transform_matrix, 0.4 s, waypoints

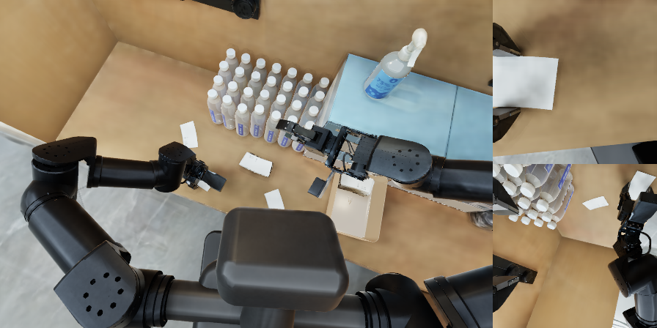R 390 -41 359, 44 84 -32, -13 41 90, 72. L 315 238 8, 0 -1 -100, -91 42 0, 60. Camera 111 37 962, 28 2 -96, 8 -100 0
right matrix: -0.892 -0.126 0.435 0.390 0.354 0.407 0.842 -0.041 -0.283 0.905 -0.318 0.359; gripper: 0.072
left matrix: -0.420 -0.908 0.000 0.315 -0.907 0.420 -0.008 0.238 0.007 -0.003 -1.000 0.008; gripper: 0.060

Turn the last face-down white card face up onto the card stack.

right matrix: -0.891 -0.127 0.436 0.390 0.355 0.406 0.842 -0.041 -0.284 0.905 -0.316 0.359; gripper: 0.073
left matrix: -0.444 -0.896 0.011 0.318 -0.896 0.443 -0.038 0.232 0.029 -0.026 -0.999 0.035; gripper: 0.054
